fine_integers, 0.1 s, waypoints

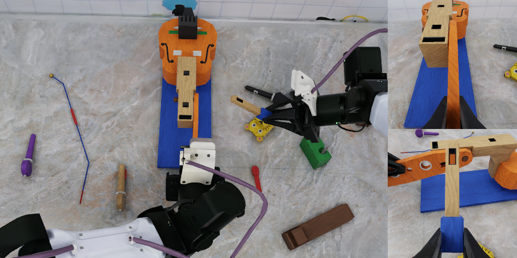R 404 -152 137, 15 87 -47, 99 -17 0, 19. L 331 -8 110, 94 0 -35, -1 -100 -1, 9. Camera 1 8 841, 47 -2 -88, 1 -100 2
40398,-15168,13674,-17149,-14485,-10246,1854,33136,-790,10973,-25734,237,-17902,912

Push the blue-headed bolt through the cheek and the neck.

40439,-15166,13696,-17025,-14557,-10229,0,33502,439,10975,-25469,-226,-18021,0
